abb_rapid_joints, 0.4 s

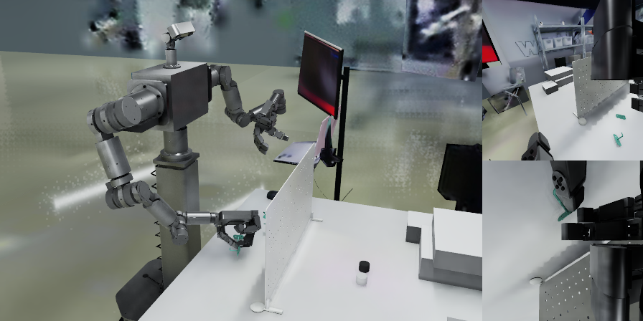R joints 111 -87 -2 35 -110 -49 -55, 342 -141 49, 28 -39 -88, -96 -2 -29, 6, tips -114 -61 133, -104 -71 125, -64 -69 116, -51 -80 42, -35 -101 42. L joints -92 -60 -142 82 -97 -146 -18, 338 444 340, 92 0 -39, 14 -94 32, 168, tips -105 4 160, -204 187 112, -181 211 113, -47 84 40, -29 104 40. Camera 898 -1679 1015, -32 88 -34, 94 34 0
T_ROB_R: MoveAbsJ [110.8,-86.8,-2.5,34.7,-110.5,-49.1,-55.3], vmax, fine, tool0;
T_ROB_R: g_MoveTo 6.4;
T_ROB_R: Set_thumb [-113.8,-61.1,132.6];
T_ROB_R: Set_index [-104.3,-71.1,124.7];
T_ROB_R: Set_middle [-64.1,-68.8,115.9];
T_ROB_R: Set_ring [-51.1,-79.7,42.0];
T_ROB_R: Set_little [-34.7,-101.2,41.7];
T_ROB_L: MoveAbsJ [-92.0,-59.5,-142.4,81.7,-97.2,-145.6,-17.7], vmax, fine, tool0;
T_ROB_L: g_MoveTo 168.0;
T_ROB_L: Set_thumb [-104.9,4.2,160.2];
T_ROB_L: Set_index [-204.1,186.5,112.4];
T_ROB_L: Set_middle [-181.4,210.9,113.3];
T_ROB_L: Set_ring [-46.7,83.7,40.5];
T_ROB_L: Set_little [-28.8,103.8,39.8];

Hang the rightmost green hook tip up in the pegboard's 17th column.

T_ROB_R: MoveAbsJ [105.9,-88.0,1.9,34.6,-106.7,-54.2,-57.1], vmax, fine, tool0;
T_ROB_R: g_MoveTo 5.2;
T_ROB_R: Set_thumb [-113.4,-60.8,132.9];
T_ROB_R: Set_index [-103.7,-70.6,125.4];
T_ROB_R: Set_middle [-63.7,-68.3,115.3];
T_ROB_R: Set_ring [-51.2,-79.8,41.9];
T_ROB_R: Set_little [-34.8,-101.3,41.4];
T_ROB_L: Set_thumb [-104.9,4.3,160.1];
T_ROB_L: Set_middle [-181.0,210.5,113.8];
T_ROB_L: Set_ring [-46.8,83.7,40.2];
T_ROB_L: Set_little [-29.0,103.9,39.2];
